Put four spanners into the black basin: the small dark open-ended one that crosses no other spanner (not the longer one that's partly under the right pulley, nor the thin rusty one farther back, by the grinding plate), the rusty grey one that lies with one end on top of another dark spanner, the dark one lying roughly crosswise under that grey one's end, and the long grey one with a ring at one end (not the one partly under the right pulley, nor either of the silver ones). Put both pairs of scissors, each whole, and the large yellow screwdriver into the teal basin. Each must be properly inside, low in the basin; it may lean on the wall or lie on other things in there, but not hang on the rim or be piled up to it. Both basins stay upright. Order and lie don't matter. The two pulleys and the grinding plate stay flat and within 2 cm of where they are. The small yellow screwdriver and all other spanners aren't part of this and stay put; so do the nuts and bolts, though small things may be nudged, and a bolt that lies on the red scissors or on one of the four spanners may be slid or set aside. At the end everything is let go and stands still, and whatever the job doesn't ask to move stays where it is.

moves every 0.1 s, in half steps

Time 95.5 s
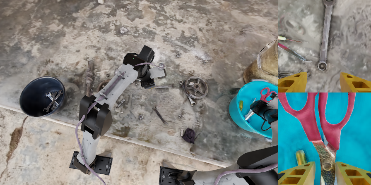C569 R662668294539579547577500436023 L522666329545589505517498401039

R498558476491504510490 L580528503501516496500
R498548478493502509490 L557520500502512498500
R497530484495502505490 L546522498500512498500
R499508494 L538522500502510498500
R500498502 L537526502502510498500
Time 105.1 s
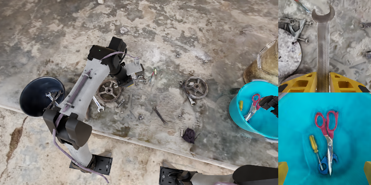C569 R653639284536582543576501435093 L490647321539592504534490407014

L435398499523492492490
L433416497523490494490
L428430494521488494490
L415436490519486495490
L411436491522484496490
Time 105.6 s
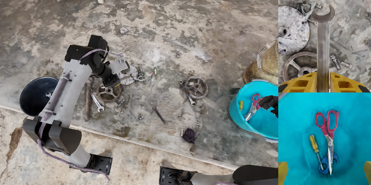C569 R653639284536582544576501435093 L475643319538592509544490411014

L413440488522484496490
L415442488522486498490
L415442490522486498490
L415444492520486501490
L415444490520486501490
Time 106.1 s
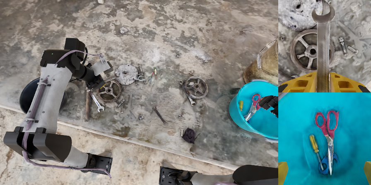C569 R653639284536582544576502435093 L457642317536592514555491417014

L414446486518486501490
L414448484518486501490
L414448484521486503490
L414450484519486503490
L416450482519486503490
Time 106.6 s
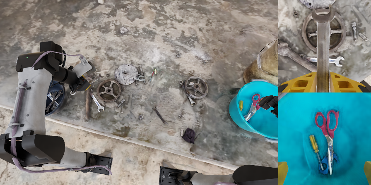C569 R653639284536582544576502435093 L439641315533593517566490425014

L416450484519486505490
L416452484519486505490
L418456483519486505490
L418462485519486507490
L418468485517488507490
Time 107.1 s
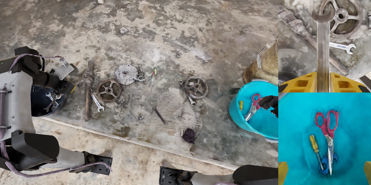C569 R653639284536582544576502435093 L423641312530593521574491434014

L420476485515488508490
L419482487514486508490
L417490488514486508490
L414496492512486508490
L413500490509486507490
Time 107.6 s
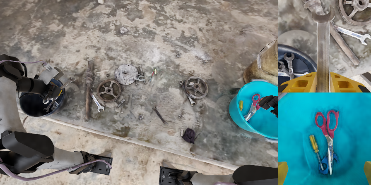C569 R653639284536582544576502435093 L406644308525594525583492444014

L414500492509486507490
L412496495512486508490
L408492497512484510490
L406488498514484512490
L405484502514484512490
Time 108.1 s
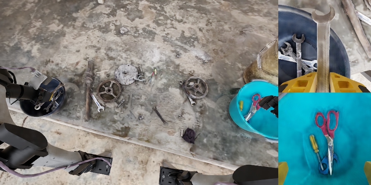C569 R653639284536582544576502435093 L390652304524594524589489456014

L405480502515486514490
L416488506515488514490
L428498506515490516490
L449514509515494514490
L468528503512498510490
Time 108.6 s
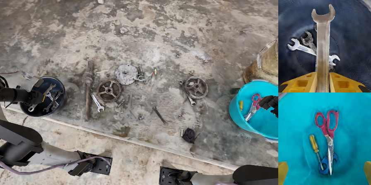C569 R653639284536582544576502435093 L378657304518594528593494463014

L484522499507500505490
L486518500507500505490
L482514503512500508490
L484514503512500508490
L486504500509500507490
